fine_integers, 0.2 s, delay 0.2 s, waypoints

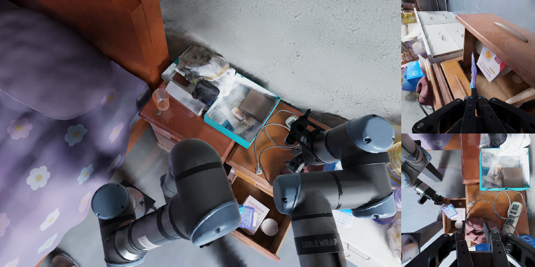R 402 -110 303, 1 21 -98, 100 -3 0, 40. L 218 -58 -103, 68 -60 -42, -12 47 -88, 1. Camera 65 1 1072, 31 20 -93, 54 -84 0
40211,-10977,30308,-21454,-20847,-2289,4047,21823,-5800,-10318,-6325,21556,-12218,113

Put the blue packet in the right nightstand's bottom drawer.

40207,-11059,30363,-21456,-20851,-2283,4009,26485,-7373,-16682,-4762,23128,-13195,0
